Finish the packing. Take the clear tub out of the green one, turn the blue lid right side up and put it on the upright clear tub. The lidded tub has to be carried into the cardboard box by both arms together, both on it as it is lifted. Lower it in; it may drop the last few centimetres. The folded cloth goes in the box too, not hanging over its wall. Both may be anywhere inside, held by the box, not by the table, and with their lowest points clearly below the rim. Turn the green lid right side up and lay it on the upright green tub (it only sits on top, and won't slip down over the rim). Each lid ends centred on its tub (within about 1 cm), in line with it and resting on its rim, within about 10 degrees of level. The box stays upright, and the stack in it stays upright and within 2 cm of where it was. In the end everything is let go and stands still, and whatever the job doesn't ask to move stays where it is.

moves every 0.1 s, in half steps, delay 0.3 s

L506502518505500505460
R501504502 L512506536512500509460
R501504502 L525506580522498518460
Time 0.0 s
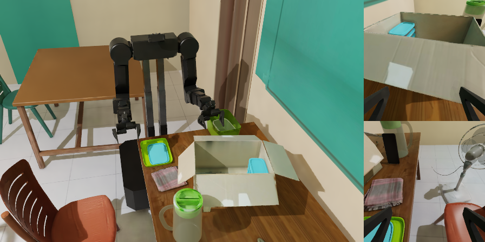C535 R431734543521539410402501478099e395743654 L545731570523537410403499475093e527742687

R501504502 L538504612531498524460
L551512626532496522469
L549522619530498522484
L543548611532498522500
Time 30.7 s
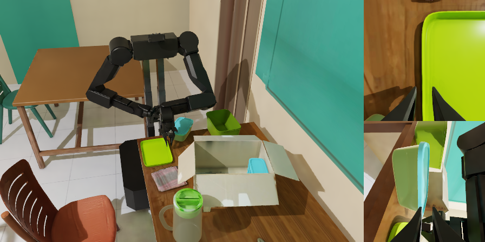C535 R477755625591515462515401498014e359728655 L483769574506595469402499478022e539716620

L501520506
L500508502
L499508506
L498508508
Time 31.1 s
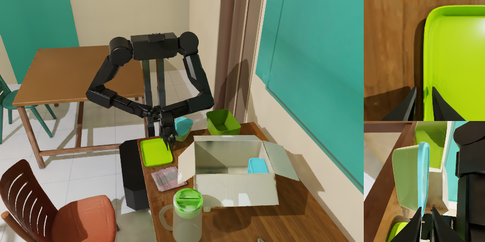C535 R477755625591515462515401498014e359728655 L483774573507595470403500477022e538720624

L498508510
L498508510
L498508510
L498504508
L499502504
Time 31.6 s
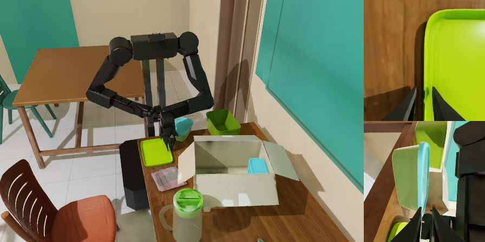C535 R477755625591515462515401498014e359728655 L483774573507595471403500477022e538720624

hold
hold
R500500500500500500538 L500500500500502500478
R500500500500500500538 L500500500500502500478
R495498497512502495525 L502490500500500500492
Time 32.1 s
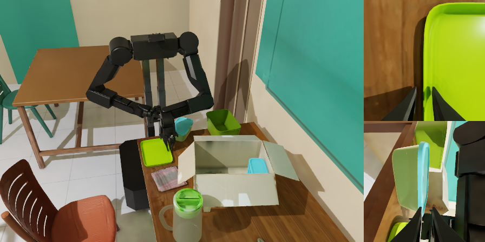C535 R477755625591515462515401498014e359728655 L483774574506596471403500477022e538721624

R489496495523502489505 L502482500
R475494486544506480500 L503456495498504500500
R462494480564508473500 L506432491496510499500e524462469
R449494481571508470500 L509398480492522498499e540436454
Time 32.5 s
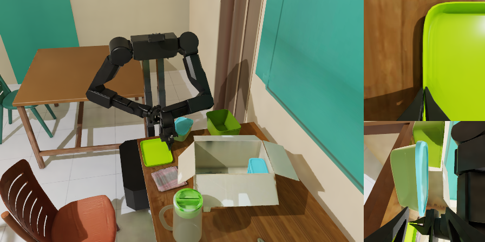C535 R477754624592514462510401489051e359727656 L483774574506596473403499476002e538719623

R443492482574508467500 L518386478492528498499
R446486478574508467500 L525378473490540498499
R448484477574508467500 L526380478492548500499
R448478469576506467500 L534398488494548499499e581398479
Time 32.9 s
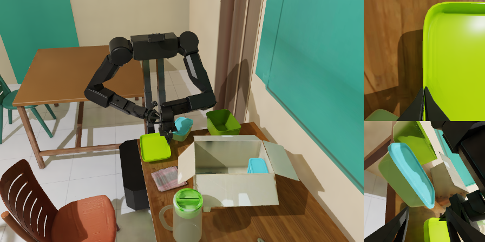C535 R469752619592510462481428433051e354723656 L483757573501597474400499491002e545709617

R447476462576504467500 L538408489492548498499e581398489
R446468454572502468500 L537424484489538495499
R447466448572502468500 L528452495494522499499
R451464440570502468500 L515478499498510501499
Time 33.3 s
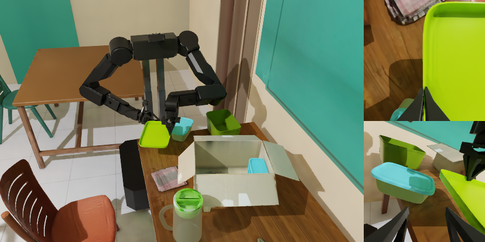C535 R460749613593509463464489407051e347717653 L487740571493596473403500525002e556695612

R453468439572502468500 L511484499e515456489
R457478442573502471500 L509488496e510452484
R457490440574502475500 L516482492494504492499
R463490439574500475500 L513490497
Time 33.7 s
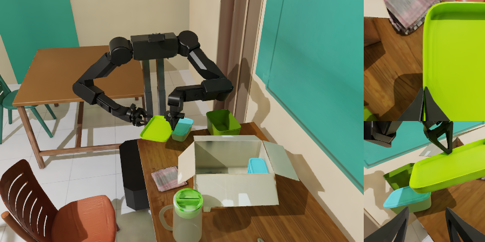C535 R453741605594502465468546417051e342711647 L487737572488596475405496531002e561688612

R467488442575498473500 L510496502
R472488448572498475500 L509496498
R476494457570498476500 L504496499e502472490
R481496469549498485500 L503496497e503468488
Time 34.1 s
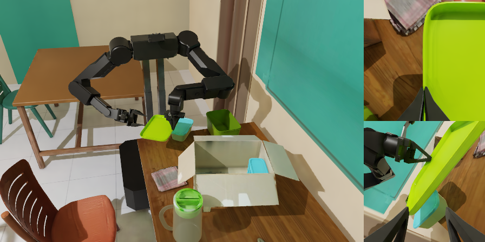C535 R448736594594500465485590460051e339706641 L489736571490596473405499532002e561683610

R484500480531498493500 L503492495
R486504488517498498500
R492504498
R492506498
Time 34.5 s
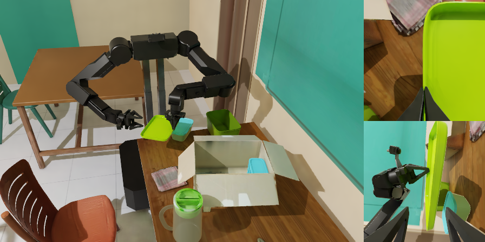C535 R445734587594498465501600499051e338704637 L489735571491596472406501533002e562680609

R492506498
R492506498
R492506498
R495504497
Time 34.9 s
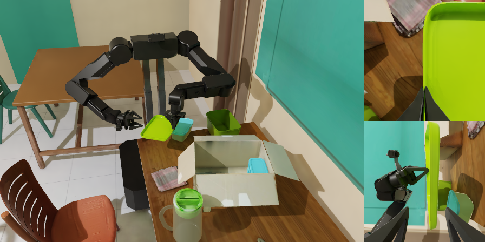C535 R445734587594498466502600500051e338703636 L489735571491596472405500532001e562680609

R497502497
R499502498
hold
hold
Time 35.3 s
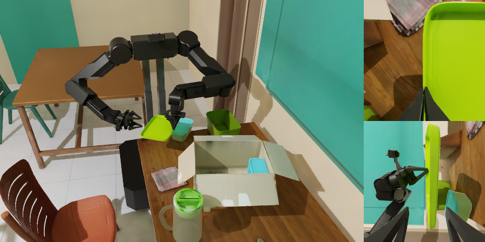C535 R444734587594499467501600499051e338702635 L489735571491596473405500533001e562680609

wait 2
R502504499498500500500
R505508497497500497500
R518514492495498495500
R533516490496496493500
R548510489496498491500
R548506491497500495500e539550510
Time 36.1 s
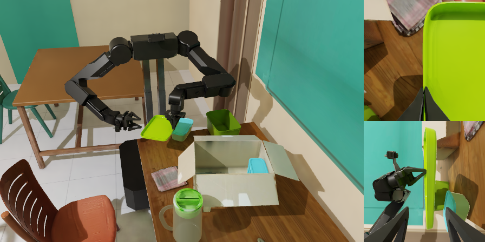C535 R443736586594500467500600499051e339704635 L489735571491596473405500533001e562680609

R541500494e533542510
R533490490497502495500
R522492493
R520490495
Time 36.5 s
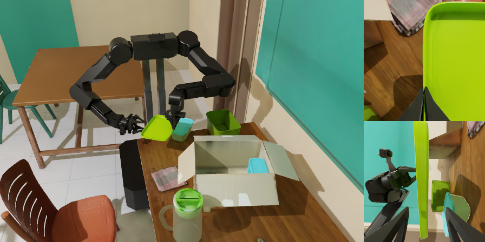C535 R451738584595497468503600498051e344710634 L489735571491596473405500533001e562680609

R515492498
R513494499
R510494500e510514511
R510494500e510514511
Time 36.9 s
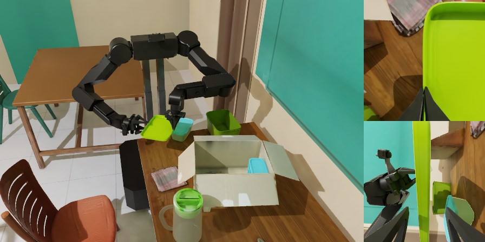C535 R453738583595497468503600498051e346713635 L489735571491596473405500533001e562680609

R508494500
R506496501
R504496501
hold
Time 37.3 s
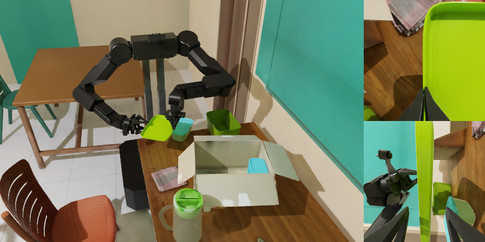C535 R454738583595496468503600496051e347714635 L489735571491596473405500533001e562680609

hold
R501500504
R501500504
hold
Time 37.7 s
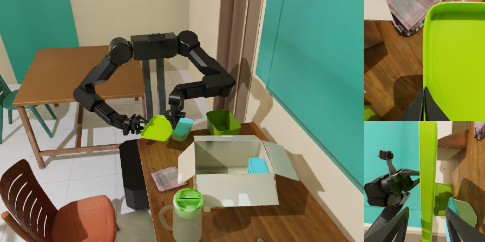C535 R455737582595495468504600496051e347714635 L489735571491596473405500533002e562680609

hold
hold
R502500500500500498460
R502500500500500498460
R500500500500500500462
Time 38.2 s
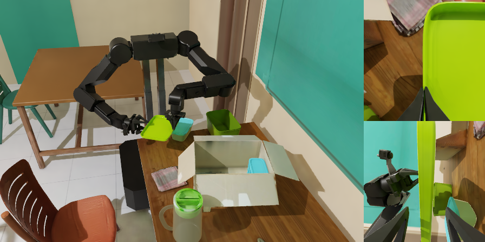C535 R454737582595495468504600496051e347715636 L489735571491596473405500533002e562680609

R498500500500500500483
R498500500500500500485
R498500500500500500485
R498500500500500500485
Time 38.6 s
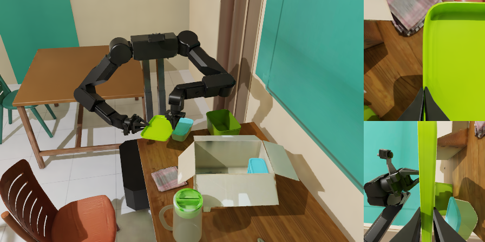C535 R455737583595495468504600496016e348715636 L489735571491596473405500533002e562680609

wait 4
L500500500500500500521
L500500500500500500521
L503486503500500500516
L507474506
R502496499485500509490 L527446498
R504490499471500518490e498500508 L554428491e551432521
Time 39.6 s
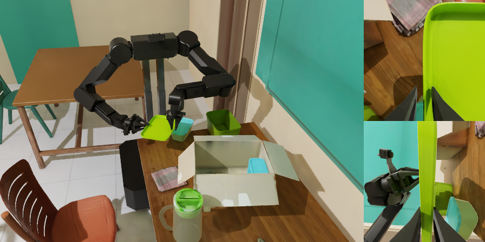C535 R455737583595494468505600496016e348715636 L490735571491596473405500532021e563678609

R507472496450502529490e495496505 L581428481488496505500e575438547
R512452493430504534490 L589436481480494507500
R520440501425500535490 L573486539472492520500
R516440500423500537490 L553518579462492530500
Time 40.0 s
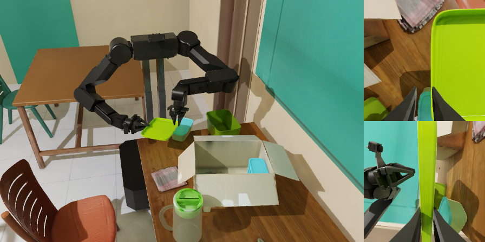C535 R455738582594504467485594469016e347714636 L500722568490594469405501533021e572673617

R521440499422496534490 L536552628462494536500
R528440503422492532490 L531552635458492537500
R546460522422480526490 L522542629468484539500
R561478544424468523490e526516469 L516542619479478544500
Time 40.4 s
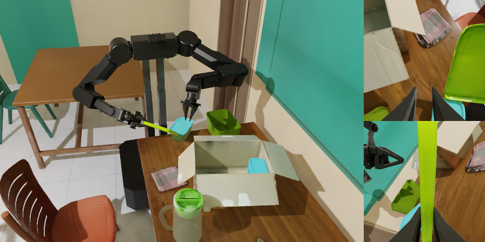C535 R458733582592514463463562431016e346713635 L510723577477579443404492528021e585676637

R570496548428464524490e535524465 L502534601488472550500e507542646
R577496546429464520490 L505538596500466551500e498534631
R580498544427462521490 L499534588499464553500
R576500543429462522490 L502532585498466551500
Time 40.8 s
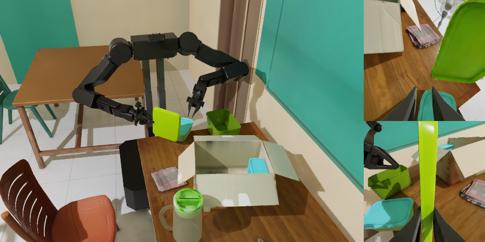C535 R466731588594516471470505405016e349714629 L513730598466555424407467517021e592687668

R581496547427464511490 L506538586500466549500
R587492550423466502490 L512548583503464548500
R595492558426466490490 L514556584503464546500
R599492557426466484490 L514560586503466546500
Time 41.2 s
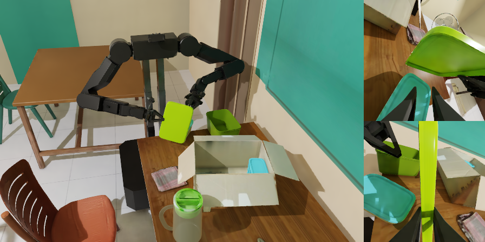C535 R479733596597521485498449414016e359719622 L510733614465535413429430500021e591692688

R601498552424468481490 L509562589505466548500
R600500554424466483490 L503564589504466550500e458540572
R597506549429470487490 L494574583505470547500e446552569
R597506542435472486490e600516461 L499582572503470538500
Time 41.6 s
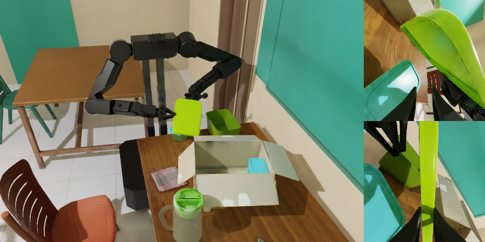C535 R497732607600508499507410458016e372725615 L512738628478520405462408490021e587694700

R599510524461478492490 L504600536502482519500
R604514505484488500490 L498622516505492505500
R603512490491494502490 L501606504506496499500
R602512486497494503490 L501578496
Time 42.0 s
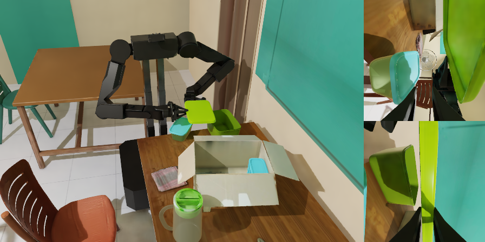C535 R515734615599503515503400500016e390729609 L511750640489514402494401487021e579703709

R602516488499494504490 L502540499
R602518486499496506490 L500522502
R581514489 L497508505
R562506493 L495506503
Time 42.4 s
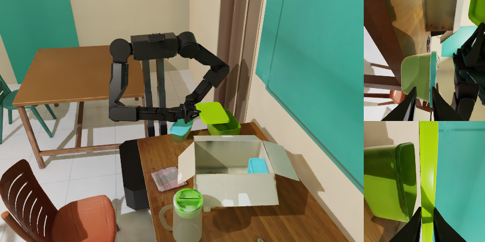C535 R534736613598505518505400502016e409730606 L511765640491516402494401484021e573710710

R530504495 L495504503
R515502498 L497506503
R506494501 L497504503
R505492503 L497504503
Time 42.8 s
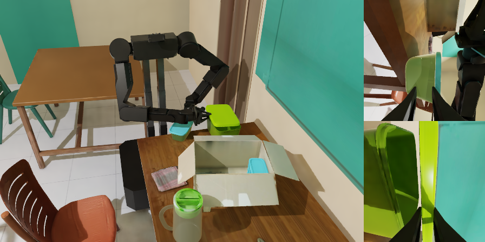C535 R546739611598507518507400501016e420729605 L511765640491516402494401484021e572711709

R505490503
R507490504
R506492501
R505494503
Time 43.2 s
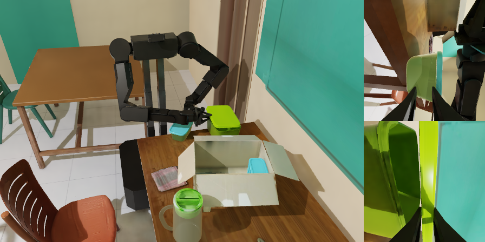C535 R546739611598507518507400502016e421729605 L511765640491517402494401484021e572711710

R503498503
hold
hold
hold
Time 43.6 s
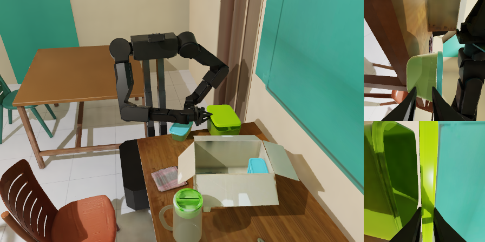C535 R546738611598507519506400503016e422729604 L511765640491517402494401484021e572711710

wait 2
R500504500501500502490
R502510500
R502516500
R502524500501502504490
R500524500
R499518504
